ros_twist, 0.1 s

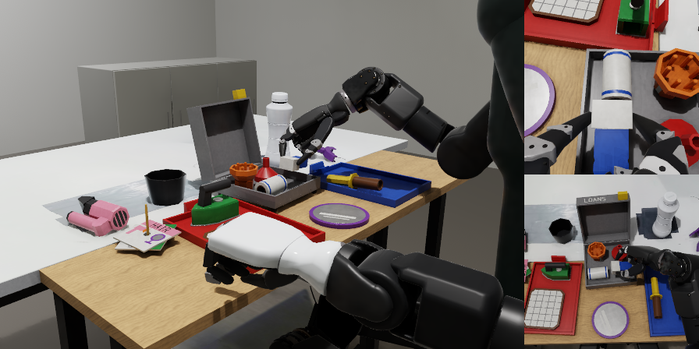R 477 6 78, -7 65 -75, 99 13 2, 33, tips 21 67 204, 17 121 202, 3 69 135, -20 76 137, -43 84 138. L 274 352 44, 76 -14 -64, 65 30 70, 43, tips 5 83 186, 9 146 182, 20 97 133, 42 104 129, 65 111 125. Camera -164 746 349, 67 -68 -29, -72 -70 0

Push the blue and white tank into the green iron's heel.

right_twist: {linear: {x: -0.028, y: 0.011, z: 0.078}, angular: {x: 0.58, y: -0.05, z: 0.05}}
right_gripper: {position: 0.000}
right_thumb: {thumb_x: 0.000, thumb_y: 0.000, thumb_z: 0.000}
right_index: {index_x: 0.000, index_y: 0.000, index_z: 0.000}
right_middle: {middle_x: 0.000, middle_y: 0.000, middle_z: 0.000}
right_ring: {ring_x: 0.000, ring_y: 0.000, ring_z: 0.000}
right_little: {little_x: 0.000, little_y: 0.000, little_z: 0.000}
left_twist: {linear: {x: 0.043, y: -0.092, z: 0.021}, angular: {x: -0.45, y: 0.15, z: -0.30}}
left_gripper: {position: 0.049}
left_thumb: {thumb_x: 0.000, thumb_y: 0.000, thumb_z: 0.000}
left_index: {index_x: 0.000, index_y: 0.000, index_z: 0.000}
left_middle: {middle_x: 0.000, middle_y: 0.000, middle_z: 0.000}
left_ring: {ring_x: 0.000, ring_y: 0.000, ring_z: 0.000}
left_little: {little_x: 0.000, little_y: 0.000, little_z: 0.000}
